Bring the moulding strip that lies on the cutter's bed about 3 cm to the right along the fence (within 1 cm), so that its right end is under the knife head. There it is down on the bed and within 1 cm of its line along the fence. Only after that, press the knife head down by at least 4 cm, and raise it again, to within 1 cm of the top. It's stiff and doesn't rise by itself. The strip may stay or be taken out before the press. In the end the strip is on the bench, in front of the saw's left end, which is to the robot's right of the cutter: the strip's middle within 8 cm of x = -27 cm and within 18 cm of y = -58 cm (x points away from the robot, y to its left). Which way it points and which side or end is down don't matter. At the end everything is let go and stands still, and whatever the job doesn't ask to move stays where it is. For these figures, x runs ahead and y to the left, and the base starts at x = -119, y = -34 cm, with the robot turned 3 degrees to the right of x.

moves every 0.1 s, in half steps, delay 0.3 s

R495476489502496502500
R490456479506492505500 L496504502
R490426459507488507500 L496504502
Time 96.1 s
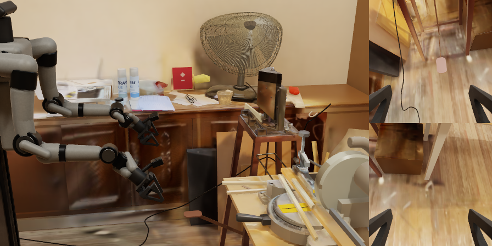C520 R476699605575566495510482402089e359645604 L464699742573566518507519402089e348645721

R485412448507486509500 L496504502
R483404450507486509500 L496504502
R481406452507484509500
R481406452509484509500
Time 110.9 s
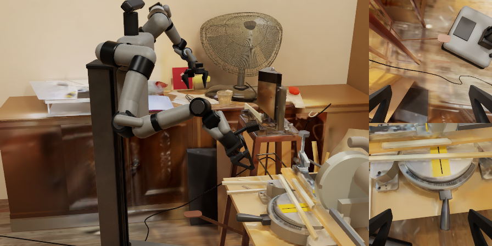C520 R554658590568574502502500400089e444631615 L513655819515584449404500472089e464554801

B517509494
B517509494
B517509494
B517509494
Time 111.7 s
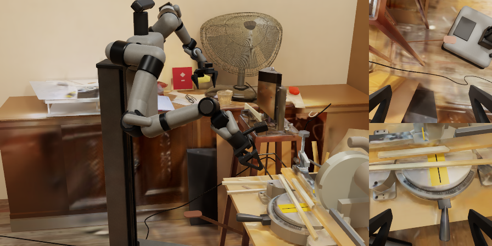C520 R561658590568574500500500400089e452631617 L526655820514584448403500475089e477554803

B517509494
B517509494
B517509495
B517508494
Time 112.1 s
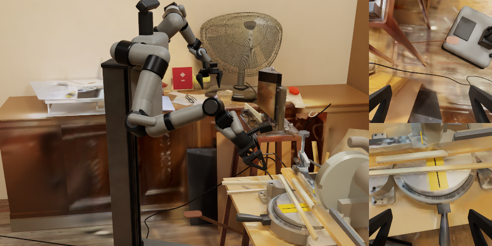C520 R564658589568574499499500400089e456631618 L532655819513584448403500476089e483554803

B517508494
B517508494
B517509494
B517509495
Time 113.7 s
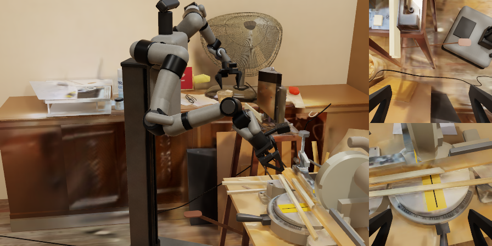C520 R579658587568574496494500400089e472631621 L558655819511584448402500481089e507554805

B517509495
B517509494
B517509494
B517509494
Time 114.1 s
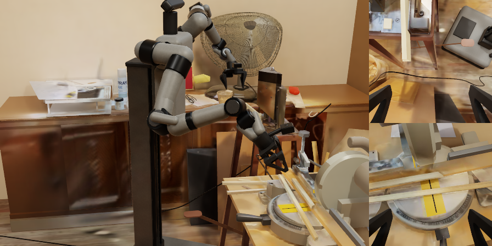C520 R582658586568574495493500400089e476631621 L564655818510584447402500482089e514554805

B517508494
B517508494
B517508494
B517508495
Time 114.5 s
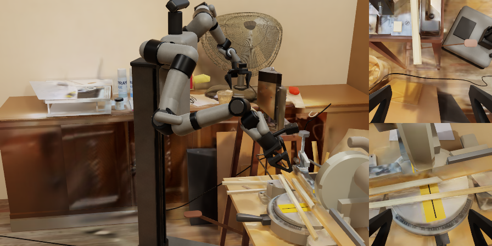C520 R586658586567574494491500400089e480631622 L570655818509584447401500483089e520554805

B517508495
B517508494
B512506496
B508504498
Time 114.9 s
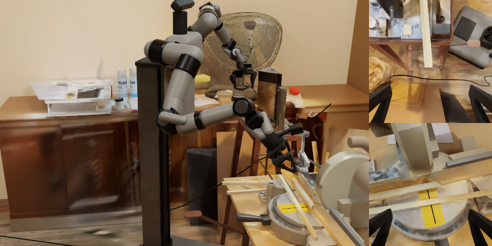C520 R589658585567574493490500400089e483631623 L577655817509584447401500484089e526554805

hold
hold
hold
hold
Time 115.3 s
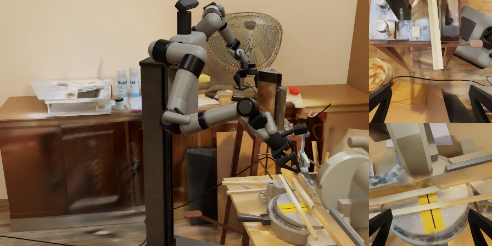C520 R592658584567574493489500401089e486631623 L581655817508584447401500485089e530554805

hold
L496520489499496498460
L492538477499494496460
L486552465499494496471
L486550467497494499491
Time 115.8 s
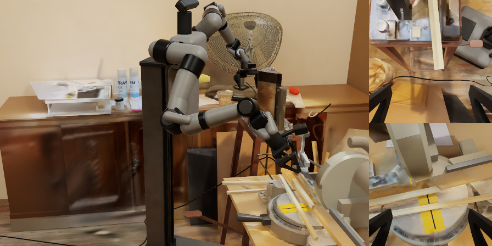C520 R592658584567574493489500401089e487631623 L582655817509584447401501484082e531555805

L486542473
L492534482500496500500
L491524486
L492520488500498500500
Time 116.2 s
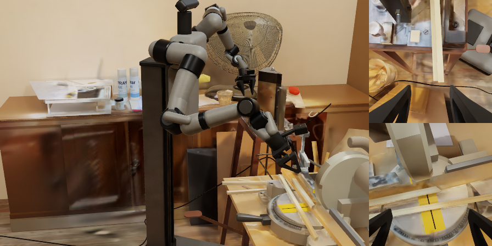C520 R592658584567574493489500401089e487631623 L581663811515583447402504480044e532557805

L492518490
L489520487
L490520489498498501500
L492518490
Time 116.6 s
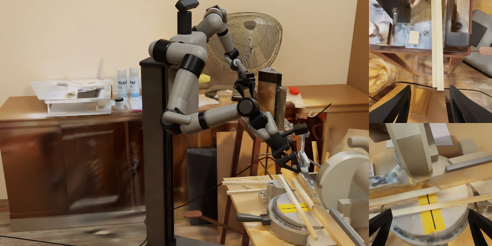C520 R592658584567574493489500401089e487631623 L580667809517583447403506478044e533558805

L488520489
L494516489
L493512492
L492508494
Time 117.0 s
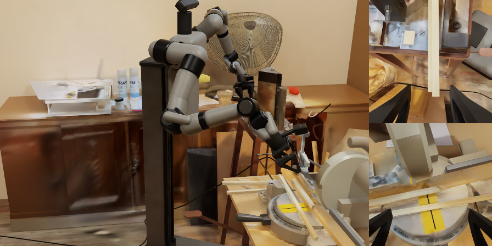C520 R592658584567574493489500401089e487631623 L580670808518583447403506476044e534560805

L493504498
L493504498
L493504498
L493504498
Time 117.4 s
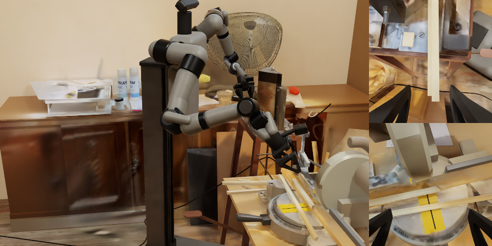C520 R592658584567574493489500401089e487631623 L580671807518583447403506476044e535560805

L495504498
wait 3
L499512498499498498492
L499520496499498498492
L497524497498500501495
L501516502
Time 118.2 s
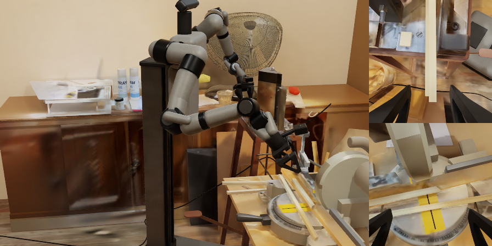C520 R592658584567574493489500401089e487631623 L579672806518583447403506476043e535561805

L504508505
L506506504501498497492
L506510506501498497492
L506514504
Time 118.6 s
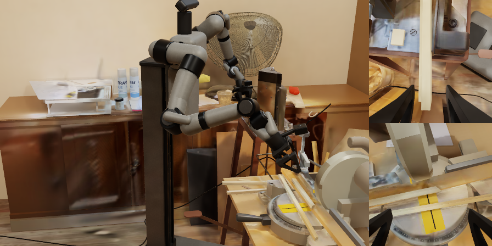C520 R592658584567574493489500401089e487631623 L577676805517582446403505476036e537564805

L505512502
L507504502499500498479
L506498504499498498479
L506498504502498499491
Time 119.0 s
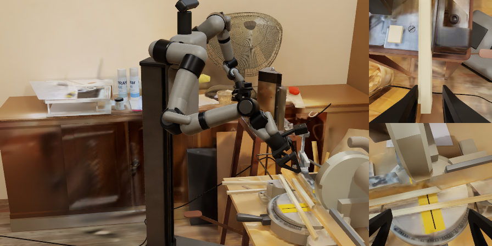C520 R592658584567574493489500401089e487631623 L577679805518582446403505476028e538566805

L503498503500500500492
L503498503500500500492
L503498503500500500492
L503498503
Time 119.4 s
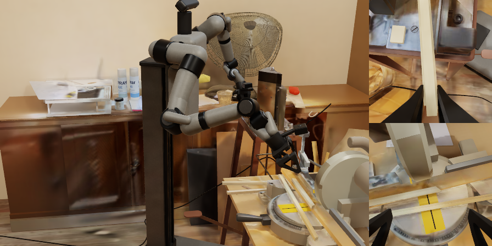C520 R592658584567574493489500401089e487631623 L578679805519582446403506475015e539567805

hold
hold
hold
hold
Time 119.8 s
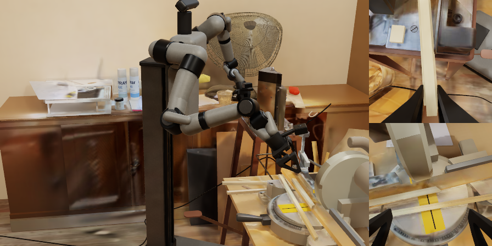C520 R592658584567574493489500401089e487631623 L578679805519582446403506475015e539567805

L506500492500504500490
L508500480500510500490
L507500483500508500490
L507500483500508500490
L504500482500508500490
L507500477500510500490
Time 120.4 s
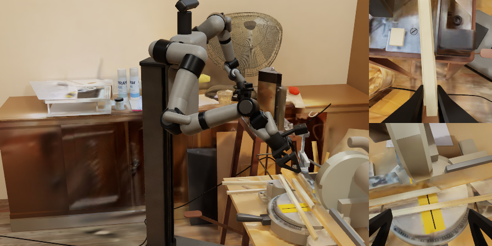C520 R592658584567574493489500401089e487631623 L579679804517582446403506478015e539567805

L505502477500508500490
L505502477500508500490
L505502479498510501490
L504500482498508501490
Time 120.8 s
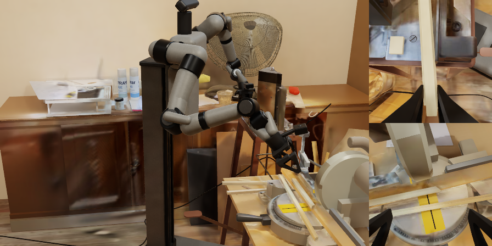C520 R592658584567574493489500401089e487631623 L580679802515583445402506482015e539566805

L501502489
L498500494
L499500496
L499500496
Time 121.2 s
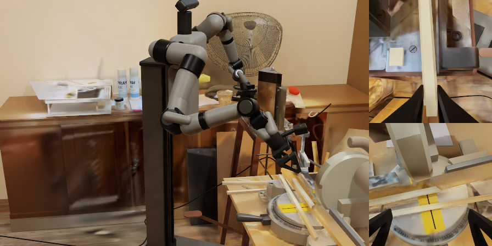C520 R592658584567574493489500401089e487631623 L581679799512582444401506487015e540567804

L499500496
L499500496
L501500496
hold
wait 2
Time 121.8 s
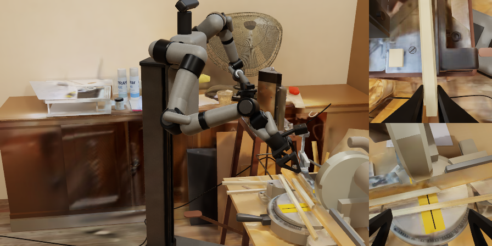C520 R592658584567574493489500401089e487631623 L581679799512582444401506487015e540567804

L497496522
L492490545
L486486570
L484486575
L487490560
L478464541
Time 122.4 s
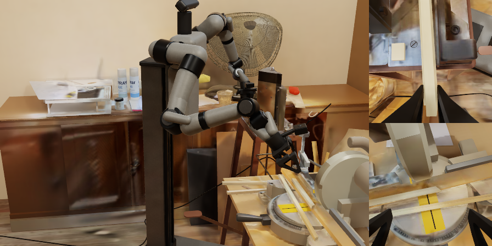C520 R592658584567574493489500401089e487631623 L581678803511582443401506489015e540567804

L470436529
L456444507502504499490
L443472482
L445486458499504498490
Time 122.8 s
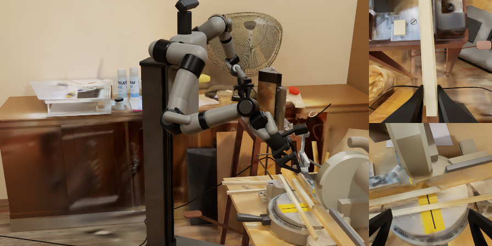C520 R592658584567574493489500401089e487631623 L578673812511582444401506488015e539568805

L473488476
L471488483501502497490
L459490472504502499490
L445490451500504500490
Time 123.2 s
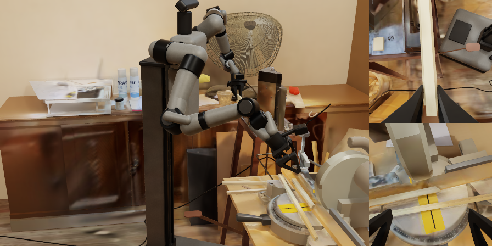C520 R592658584567574493489500401089e487631623 L567668806508581443400505493015e532558805

L471490476
L478492474501502497490
L471494459
L461494437500504500490
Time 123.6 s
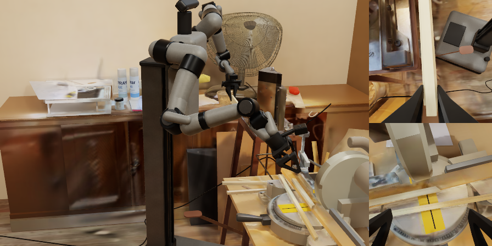C520 R592658584567574493489500401089e487631623 L559666799506582443400505496015e527553805

L478494467
L488496466
L484500453
L479498427
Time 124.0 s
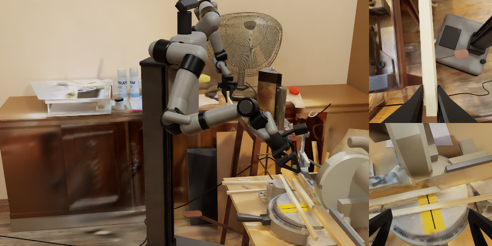C520 R592658584567574493489500401089e487631623 L552666789504582443400504499015e521549805

L489498462
L496500463
L496504451
L493500424
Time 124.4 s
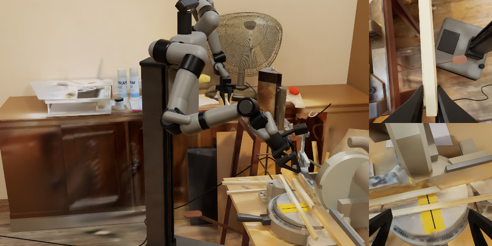C520 R592658584567574493489500401089e487631623 L549666778504582443400505499015e517547804

L499500456
L498502458
L498506446
L495502419
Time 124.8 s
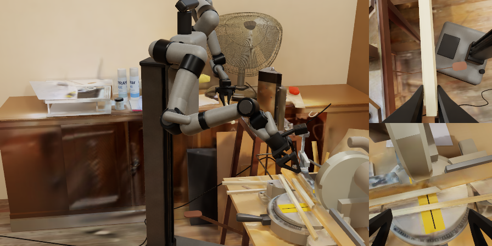C520 R592658584567574493489500401089e487631623 L548666767505582443400505499015e516546804

L500502451
L498504456
L500508445
L497504418
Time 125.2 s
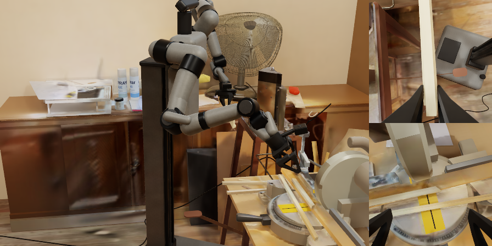C520 R592658584567574493489500401089e487631623 L548667756505582444400505498015e517548805

L496502446
L495506455
L496512444
L493508420
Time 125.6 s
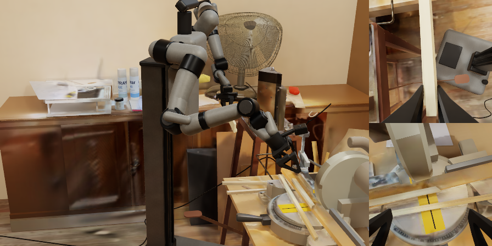C520 R592658584567574493489500401089e487631623 L548668745506583444400507499015e522551805

L492504446
L498508452
L500514445
L497510418
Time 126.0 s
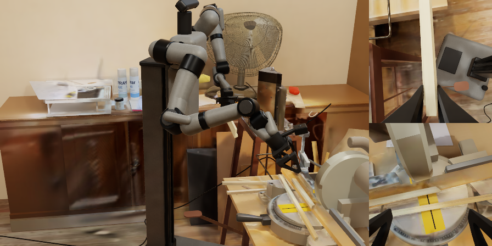C520 R592658584567574493489500401089e487631623 L548669733506583444400506499015e530557805

L493506443
L496510451
L500516445
L497514423
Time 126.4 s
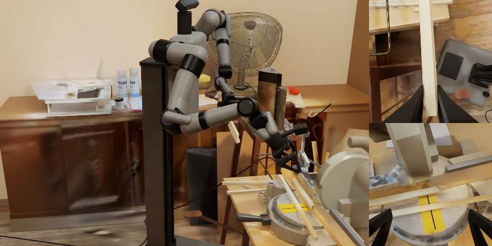C520 R592658584567574493489500401089e487631623 L548671722506582444400507498015e540565803

L491510450
L494512451
L502520444
L501518423
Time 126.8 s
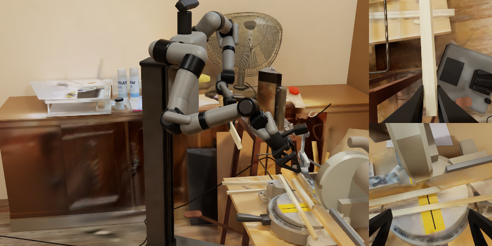C520 R592658584567574493489500401089e487631623 L549673710507582444400507498015e549575799

L494516453
L498518456
L505524447
L507522428
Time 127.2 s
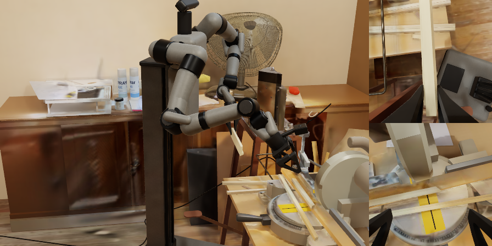C520 R592658585567574493489500401089e487631623 L550675698506582443400507498015e556586792

L496512451
L497516454
L504522446e499570466
L507522428e495584455
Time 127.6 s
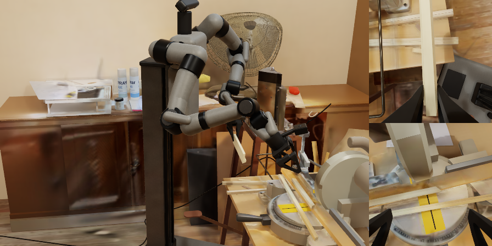C520 R592658585567574493489500401089e487631623 L551678687506582443400507498015e561596784

L490516453
L488524458
L501526447
L505526428e482572447
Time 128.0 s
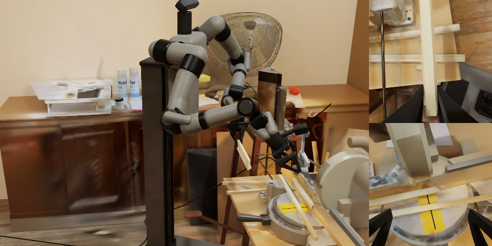C520 R592658585567574493489500401089e487631623 L554680676508582443400507497015e562607777

L496512451e473562471
L489522457
L494536451
L503534435
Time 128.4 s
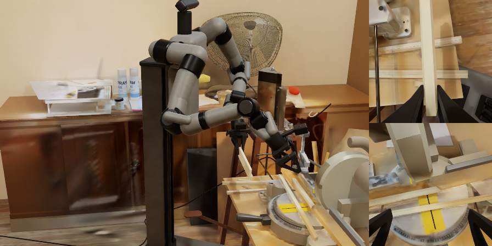C520 R592658585567574493489500401089e487631623 L555684665508582443400508497015e561617768

L502530432e470552445
L499538437e462554445
L491538448
L490538453
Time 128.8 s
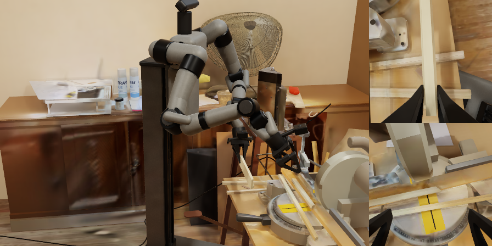C520 R592658585567574493489500401089e487631623 L556689655508582444400507497015e558625759

L497536454
L500530458
L498524465e474522469
L497512480e474522486
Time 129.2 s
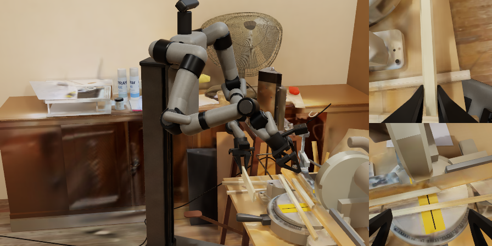C520 R592658585567574493489500401089e487631623 L556697645507583444400507497015e553632750

L492516488
L492520488
L497518484
L497512484
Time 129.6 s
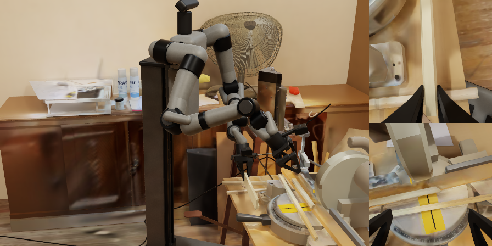C520 R592658585567574493489500401089e487631623 L557700639507582444400507497015e550634744

L497512486
L498514488
L498514488e483512489
L497512491e483512493
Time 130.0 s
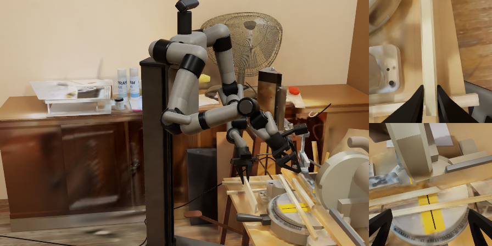C520 R592658585567574493489500401089e487631623 L557703636507583444400507497015e549635741

L492510496
L492510503
L495508504
L495506504
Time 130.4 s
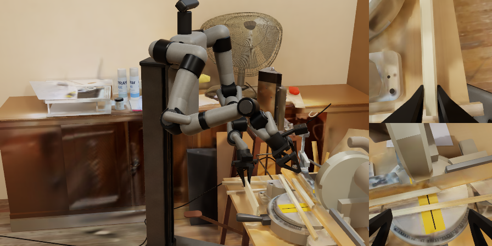C520 R592658585567574493489500401089e487631623 L558704634507582443400507497015e547636739

L494506502
L496506501
L498504501
hold
hold
